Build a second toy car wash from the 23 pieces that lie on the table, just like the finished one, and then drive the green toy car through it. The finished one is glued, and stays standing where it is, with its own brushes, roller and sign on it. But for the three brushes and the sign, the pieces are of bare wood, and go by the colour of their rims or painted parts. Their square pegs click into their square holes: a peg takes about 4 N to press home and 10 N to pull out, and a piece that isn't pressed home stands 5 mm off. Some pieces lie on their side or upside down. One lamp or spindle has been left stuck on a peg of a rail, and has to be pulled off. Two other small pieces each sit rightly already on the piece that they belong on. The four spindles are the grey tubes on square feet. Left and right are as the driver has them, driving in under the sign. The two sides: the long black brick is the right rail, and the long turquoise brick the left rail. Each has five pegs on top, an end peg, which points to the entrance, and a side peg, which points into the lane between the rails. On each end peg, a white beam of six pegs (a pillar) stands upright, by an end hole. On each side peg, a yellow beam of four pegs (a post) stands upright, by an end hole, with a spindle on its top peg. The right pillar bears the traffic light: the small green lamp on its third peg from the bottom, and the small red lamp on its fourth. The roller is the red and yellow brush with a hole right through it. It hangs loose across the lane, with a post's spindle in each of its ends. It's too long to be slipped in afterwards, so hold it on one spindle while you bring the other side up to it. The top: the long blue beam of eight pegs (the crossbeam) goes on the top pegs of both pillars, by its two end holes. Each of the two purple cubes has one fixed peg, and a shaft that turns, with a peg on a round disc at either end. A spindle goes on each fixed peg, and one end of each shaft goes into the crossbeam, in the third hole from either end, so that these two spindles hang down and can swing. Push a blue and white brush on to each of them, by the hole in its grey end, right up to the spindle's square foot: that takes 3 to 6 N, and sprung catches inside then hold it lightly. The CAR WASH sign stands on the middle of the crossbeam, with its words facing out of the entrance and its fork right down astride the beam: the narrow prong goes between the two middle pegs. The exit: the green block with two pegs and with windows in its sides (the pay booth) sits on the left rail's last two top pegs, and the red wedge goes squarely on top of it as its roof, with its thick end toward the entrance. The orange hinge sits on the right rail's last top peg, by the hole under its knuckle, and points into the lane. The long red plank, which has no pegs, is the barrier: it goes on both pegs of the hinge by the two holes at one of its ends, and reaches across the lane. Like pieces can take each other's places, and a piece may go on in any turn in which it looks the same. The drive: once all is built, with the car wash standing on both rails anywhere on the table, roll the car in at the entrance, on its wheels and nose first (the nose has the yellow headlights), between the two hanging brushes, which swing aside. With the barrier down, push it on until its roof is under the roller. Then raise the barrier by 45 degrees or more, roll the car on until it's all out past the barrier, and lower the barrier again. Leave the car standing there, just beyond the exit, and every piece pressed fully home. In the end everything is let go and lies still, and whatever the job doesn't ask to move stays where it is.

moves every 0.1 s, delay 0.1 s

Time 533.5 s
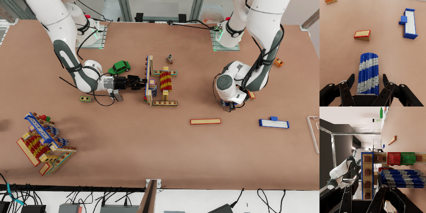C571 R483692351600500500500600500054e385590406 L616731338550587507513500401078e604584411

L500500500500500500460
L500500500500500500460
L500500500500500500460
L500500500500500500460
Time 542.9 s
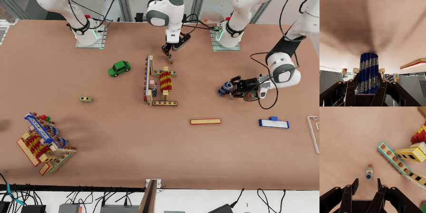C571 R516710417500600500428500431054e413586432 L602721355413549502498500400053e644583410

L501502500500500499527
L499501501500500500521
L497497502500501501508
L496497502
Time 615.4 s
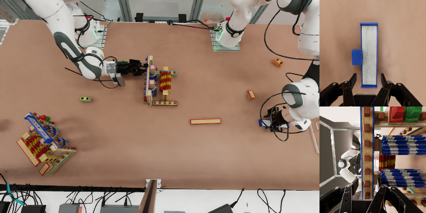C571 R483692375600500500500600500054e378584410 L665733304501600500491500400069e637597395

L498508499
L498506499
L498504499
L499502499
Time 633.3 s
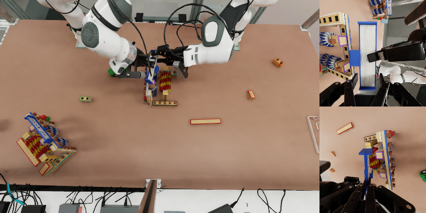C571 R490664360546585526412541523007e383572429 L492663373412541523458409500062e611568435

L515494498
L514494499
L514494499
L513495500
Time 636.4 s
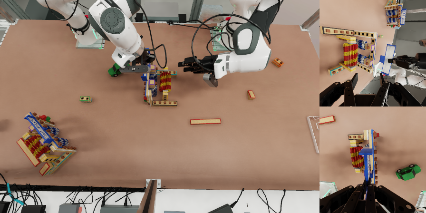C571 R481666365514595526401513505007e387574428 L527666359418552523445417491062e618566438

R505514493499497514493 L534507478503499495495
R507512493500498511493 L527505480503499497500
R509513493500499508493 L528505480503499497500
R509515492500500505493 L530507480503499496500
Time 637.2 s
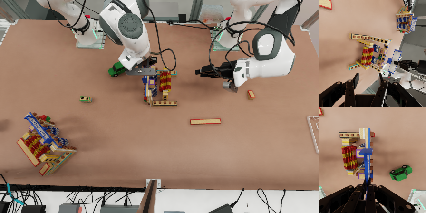C571 R480671365502596527400502500007e391577424 L550670352423560523436425484057e622566437

R509506492 L535511480503499496500
R509505493 L527509481503499498500
R509505493 L529510482503499498500
R509505493 L531511482503499497500
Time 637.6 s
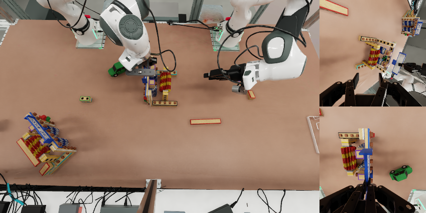C571 R480672365501596526400501501007e392578423 L561672349426563523433428481057e624567435

R507505495 L537512482503499496500
R504503496 L528510483503499497500
R501501498 L530510483503499497500
L532511484503499497500
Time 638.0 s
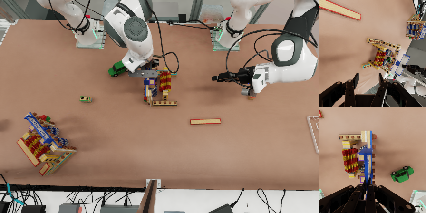C571 R483674363501597526400500502007e393580422 L572675347429566523430433477057e626567434

R498497501 L538513484503499496500
R498497502 L530511485502499497500
R497498503 L531511486502499497500
R497498503 L533512488502499496500
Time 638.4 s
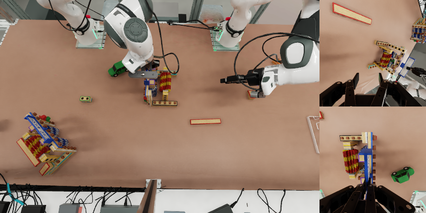C571 R483673363501597526400500502007e394580422 L585678346432570523427438474057e628568433

R497499503 L538513488503499496500
R498498502 L530511489502500497500
R498498502 L532512489502499497500
R498498502 L534513490502499496500
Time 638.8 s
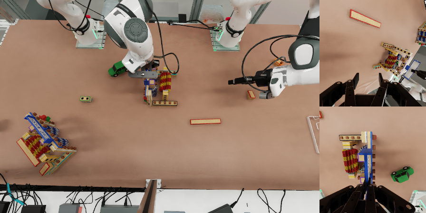C571 R482673363501597526400500502007e394580422 L595680346435573523424442471057e630568432

R499499502 L539514491503499496500
R499499502 L531512491502499497500
L533512492502499497500
R499501502 L535513493502499496500
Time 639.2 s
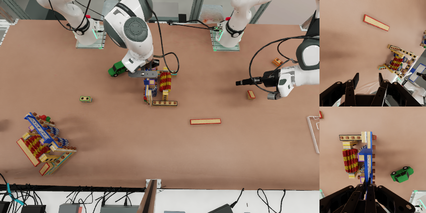C571 R482673363501597526400500502007e394580422 L606683346438575523422446467057e632568431

R499501502 L540514495502499496500
R499501501 L531512494502499497500
L533513496502499497500
L535514497502499496500
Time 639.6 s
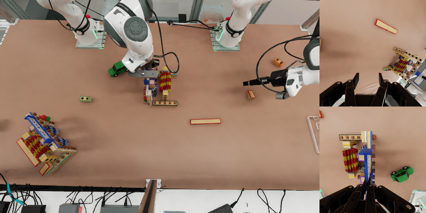C571 R482673363501597526400500502007e394580422 L618685348442578523421451464057e634569431

L540515499502499495500
L532513497502499497500
L533514498502499497500
L535515500502499496500
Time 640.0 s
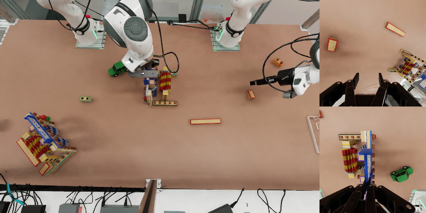C571 R482673363500597526400500502007e393580422 L629688350445580523419456461057e636569431

L540516502502498495500
L531514500501499496500
L533514501501499496500
L534516504501499495500
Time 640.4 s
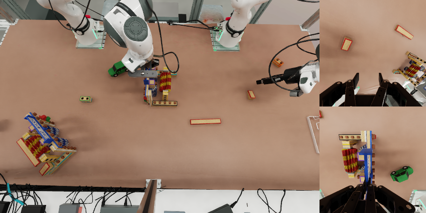C571 R482673363500597526400500502007e393580422 L640690354448582523418461458057e637569431

L539518506501498495500
L532517504500498496500
L533518506500498495500
L535519508499499494500
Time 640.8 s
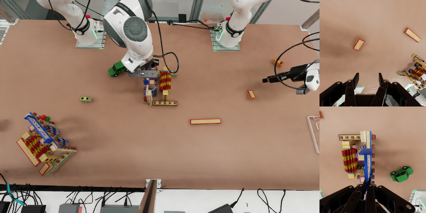C571 R482673363500597526400500502007e393580422 L651692358451584524418465454057e639569432

L539521511499498494500
L530518507499499495500
L531518510499499495500
L533519511499499494500
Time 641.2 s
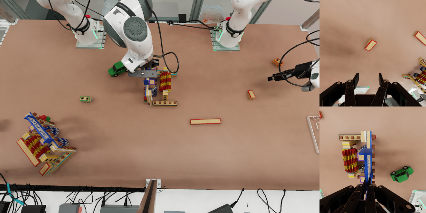C571 R482673363501597526400500502007e393580422 L661694363455586524418471450057e641569433

L538520514499499493500
L531517511498500495500
L531517513498499495500
L533517514498500494500
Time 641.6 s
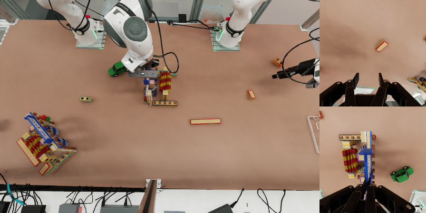C571 R482673363501597526400500502007e393580422 L671697369459588523419476447057e642569434

L537518518498500494500
L529515513498500495500
L530515515498500495500
L531515517498501494500
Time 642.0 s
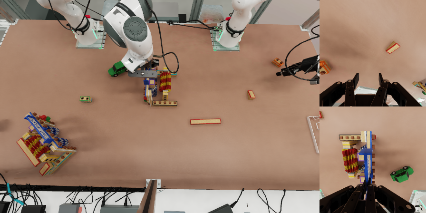C571 R482673363501597526400500502007e393580422 L680700375462590523420481443057e644569435

L536516521498501493500
L528514516498501495500
L529514518497501495500
L530514520497501494500
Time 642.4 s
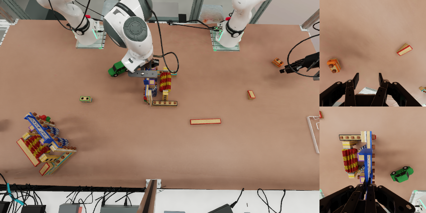C571 R482673363501597526400500502007e393580422 L689703382466591523421486441057e646569436

L534515523497501493500
L527512518497501495500
L525512521497501495500
L525512525498501494500
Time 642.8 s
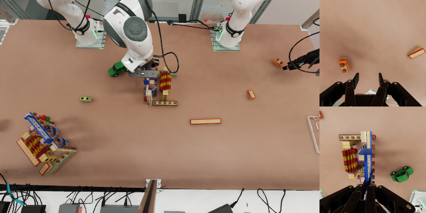C571 R482673363501597526400500502007e393580422 L698706390470593522422490438057e647569437

L527514530498501493500
L520511523497501495500
L521512523497501494500
L524513523497501494500
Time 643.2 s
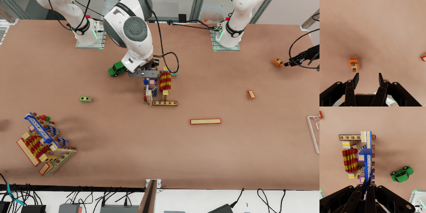C571 R482673363501597526400500502007e393580422 L705709399474594522424494435057e648569439

L526515524497501493500
L522513519497501494500
L520516513497502495500
L518517507498503496500
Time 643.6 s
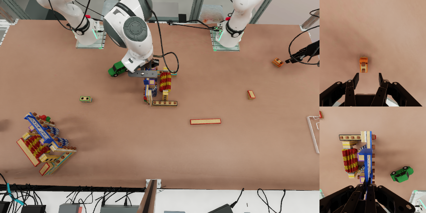C571 R482673363501597526400500502007e393580422 L711712407478595521427498432057e650569440

L518518503498503496500
L517520502499503496500
L515519501499504497500
L511519500499504498500
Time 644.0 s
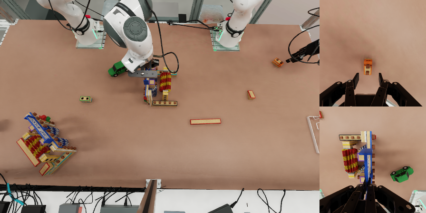C571 R482673363501597526400500502007e393580422 L714714408481596520428500431057e651569440

L508518500499505498500
L507518499499505499500
L506518499499505499500
L505519499499505499500
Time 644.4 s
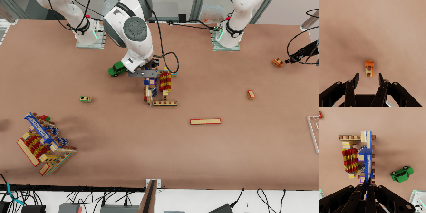C571 R482673363501597526400500502007e393580422 L715717409481596520427500431057e652570438

L505517498498504499500
L505515498498504499500
L505512497498504499500
L505510496498504499500
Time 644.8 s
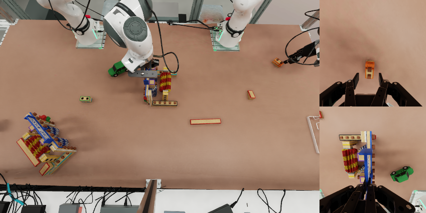C571 R482673363501597526400500502007e393580422 L715719410481596521427501431057e653571437

L505509495498504499500
L505509495498504499500
L504508496498503500500
L502507497
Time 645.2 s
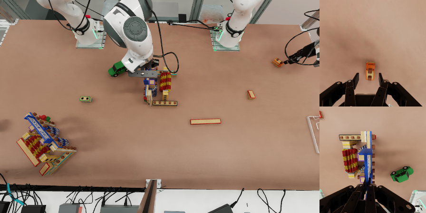C571 R482673363501597526400500502007e393580422 L716720410483596520425501433057e653571436

L501504497
L500501497
L500499496
L500498496
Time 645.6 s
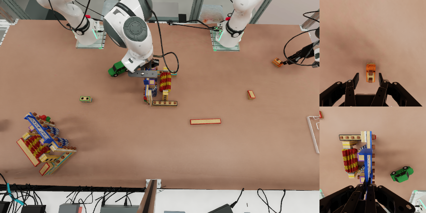C571 R482673363501597526400500502007e393580422 L716722410483596520425500434057e654572435

L500498497
L501498498
L501498498
L500498499
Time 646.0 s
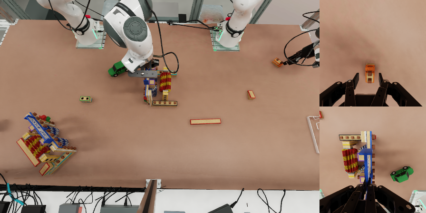C571 R482673363501597526400500502007e393580422 L716722409483597519425500434057e654572435

hold
hold
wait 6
R499503499501500500493
R499505497502500500493
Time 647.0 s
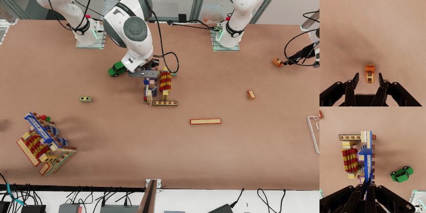C571 R482673363501597526400500502007e393580422 L716722409482597519425500434057e654572435

R499506497
R499506497
R500505498
R502503498
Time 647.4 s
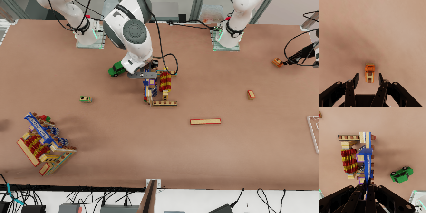C571 R481674362500596527400500502007e393580422 L716721409482596519425500434057e654572435

R502502499
R503501499
R503502499
R503502499
R503502500
R503501500
R503501499
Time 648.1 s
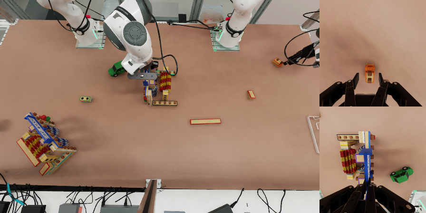C571 R481675363500596527400500502007e393580421 L716721409482596519425500434057e654572435

R503500499
R503500499
R503500500
R502500500
hold
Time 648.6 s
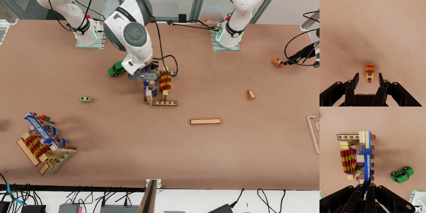C571 R482675363501596528400500502007e394581421 L716721409482596519425500434057e654572436

R501501500
hold
R501502501
R501502501
R501501501
R500501502
R500501502
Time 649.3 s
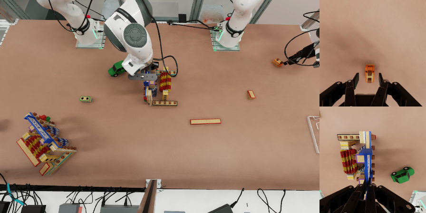C571 R482676363501596528400500502007e394581421 L716721409482596519425500434057e654572436

R500501502
R500501502
R500502502
R499502501
R499502501
R498502501
R498502501
R498502501
R498502501
R498502501
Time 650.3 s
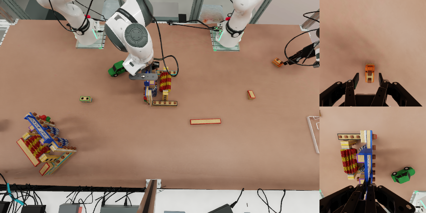C571 R482677363501596528400500502007e394581421 L716721409482596519425500434057e654572436

R498502501
R498503501
R498504501
R498505500
R498505500
R499502499
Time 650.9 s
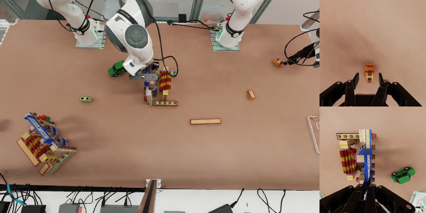C571 R482678363501596528400500502007e394581421 L716721409482596519425500434057e654572436

hold
R499499498
R499499498
R499499498
R499499498
R500498499
R500498499
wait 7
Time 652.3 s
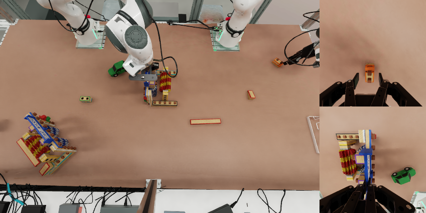C571 R482679363501596528400500502007e394581420 L716721409482596519425499434057e654572436

R499504500
R499509501501499500493
R498512501
R498515501
R499517501
R499518501
R499518501
R499518502
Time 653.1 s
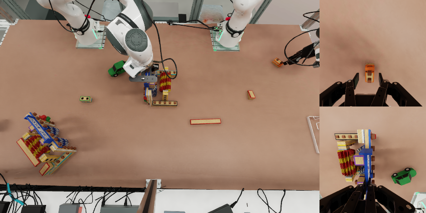C571 R482681363501596528400500502007e394582420 L716721409482596519425499434057e654572436

R499515501
R499513501
R499513501
R499513501
R499513501
R499513501
R499513501
R499513501
R499513501
R499510501
R499506501
R500503501
R500500500
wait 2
R500500500500500500526
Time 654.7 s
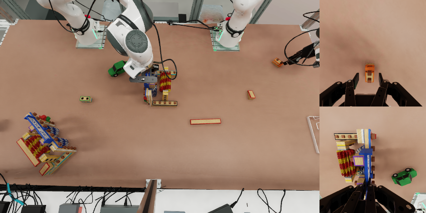C571 R482682363501596528400500502007e394582419 L716721409482596519425500434057e654572436

R500500500500500500526
R500500500500500500526
R500500500500500500515
hold
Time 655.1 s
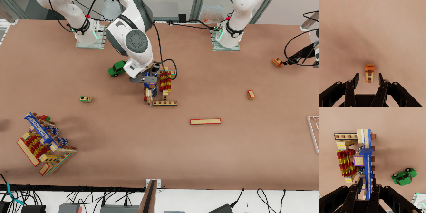C571 R482682363501596528400500502033e394582419 L716721409482596519425500434057e654572436

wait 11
R499486496 L499508501500501500500
R498471492 L498516502500502500500
R498470492 L497516502
R485464494 L498519503
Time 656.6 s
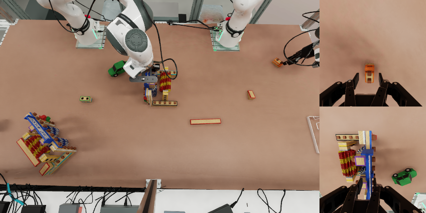C571 R483678361501596528400501502033e394581420 L715723409483597519425500434057e654572435

R473464497 L499521502
R463462499 L500523502
R469470501 L501520501
R465474505 L501518500
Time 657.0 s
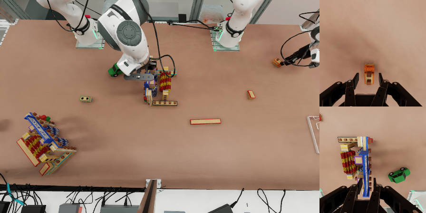C571 R476668358501596527400501502033e391579422 L714726411484597520425501434057e655573434

R461479508 L501517499
R454480510 L501516498
R462484510 L500515497
R458488510 L500514497
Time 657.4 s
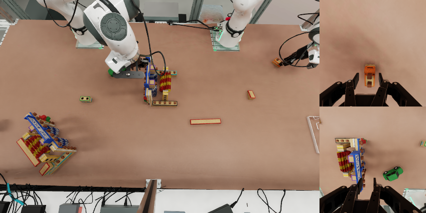C571 R467663358501596527400500501033e387575426 L714728411484597520425501434057e656574433

R455494510 L500514497
R449497511 L500515497
R459498510 L500514497
R460504510 L499513497
